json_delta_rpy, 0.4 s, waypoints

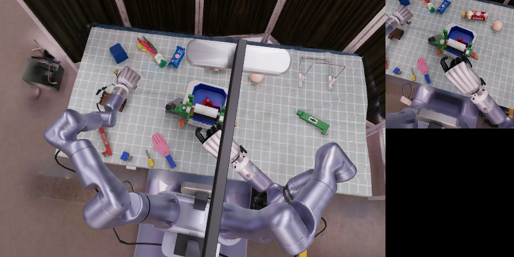R 265 5 325, 42 59 -69, 6 74 67, 39, tips -30 92 116, -48 123 138, -41 79 80, -55 82 68, -71 77 58. L 504 378 64, 0 19 -98, 93 -35 -7, 3, tips 6 103 111, 29 105 142, 33 77 94, 46 80 80, 63 78 73. Camera 20 15 1177, 28 4 -96, 14 -99 0

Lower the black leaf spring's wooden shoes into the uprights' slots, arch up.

{"right": {"position": {"x": 0.1, "y": 0.0, "z": 0.1}, "grip": 0.36, "thumb": {"thumb_x": 0.3, "thumb_y": 0.4, "thumb_z": -0.6}, "index": {"index_x": 0.0, "index_y": -0.7, "index_z": -0.2}, "middle": {"middle_x": 0.1, "middle_y": 0.0, "middle_z": -0.1}}, "left": {"position": {"x": -29.5, "y": -91.6, "z": 99.0}, "rotation": {"roll": -9.0, "pitch": 13.4, "yaw": 23.1}, "grip": 0.00, "thumb": {"thumb_x": 0.2, "thumb_y": -0.1, "thumb_z": 0.6}, "index": {"index_x": 0.1, "index_y": 0.4, "index_z": 0.3}, "little": {"little_x": -0.1, "little_y": 0.0, "little_z": -0.1}}}
